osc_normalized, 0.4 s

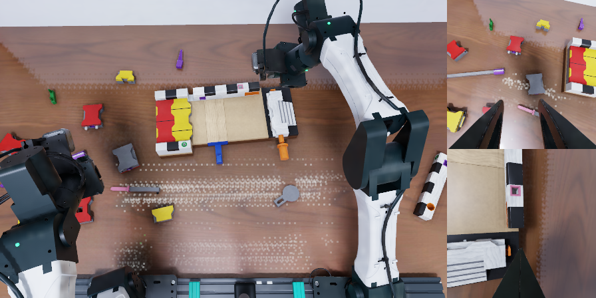R 513 -77 106, 20 44 -88, 96 8 26, 0. L 246 332 205, 67 21 -71, 31 -95 0, 39. Camera 54 30 794, 35 2 -93, 0 -100 -2

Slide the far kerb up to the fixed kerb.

[0.016, 0.006, -0.125, -0.005, 0.002, 0.012, 1.00, 0.000, 0.000, -0.002, -0.001, 0.001, 0.001, 0.15]
